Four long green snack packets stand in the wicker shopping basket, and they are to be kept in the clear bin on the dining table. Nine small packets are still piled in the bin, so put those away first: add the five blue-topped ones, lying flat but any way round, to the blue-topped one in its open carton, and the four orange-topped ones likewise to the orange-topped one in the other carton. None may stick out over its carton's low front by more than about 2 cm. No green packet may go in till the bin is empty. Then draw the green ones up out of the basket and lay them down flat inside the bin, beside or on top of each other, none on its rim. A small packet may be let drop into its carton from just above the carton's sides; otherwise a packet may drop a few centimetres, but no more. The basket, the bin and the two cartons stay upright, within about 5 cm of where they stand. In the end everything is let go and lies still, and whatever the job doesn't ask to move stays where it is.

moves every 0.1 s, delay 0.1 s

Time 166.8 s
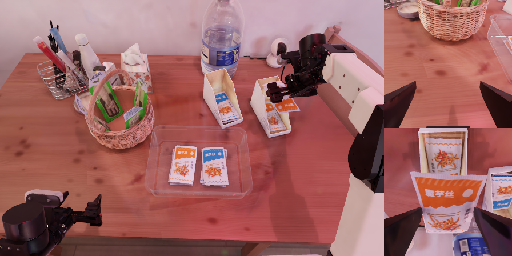C554 R573640383489591541404500474068 L436653309513556582401507511088

R500501504
R498501502
R497501500
R498501500
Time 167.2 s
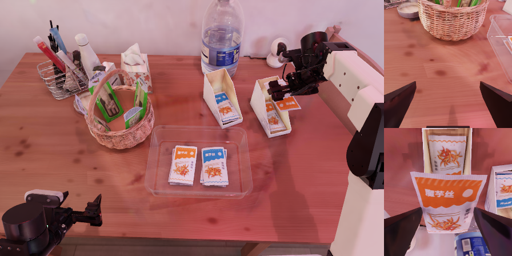C554 R574640384489591541404500474068 L436653309513556582401507511088

R498501500
R498501500
R498501500
R497501500
R497501500
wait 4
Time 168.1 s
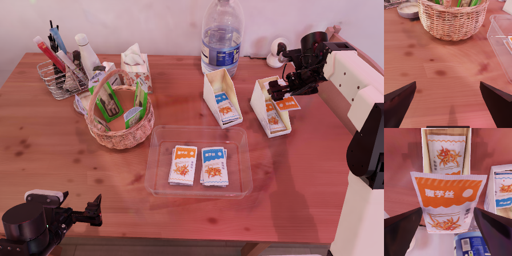C554 R574640384488591541404499473068 L436653309513556582401507511088

hold
hold
R500503505
R500506509
R500514509
